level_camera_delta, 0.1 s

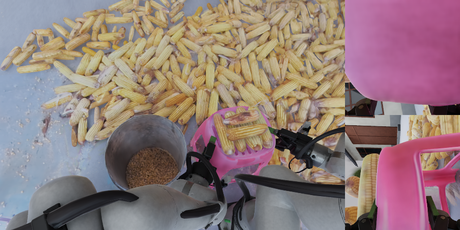R 395 829 394, -86 7 51, 9 100 2, 65. L 157 826 351, 39 9 92, -14 99 -4, 67. Camera 1099, 0 86 50, 100 0 0

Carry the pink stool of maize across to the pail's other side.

R502476501500500499460 L500476502501499500459
